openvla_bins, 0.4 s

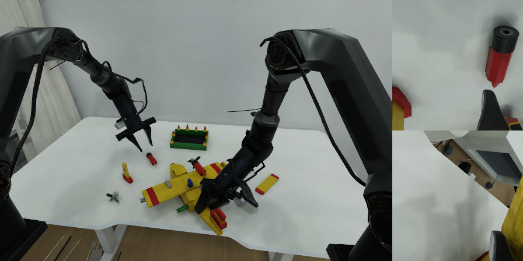R 20 212 548, -62 78 8, -62 -42 -67, 30. L -186 54 744, 33 86 38, 81 -47 35, 38. Camera 511, 0 -85 -52

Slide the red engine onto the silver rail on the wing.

128 128 128 128 128 128 0 123 127 135 131 127 128 98
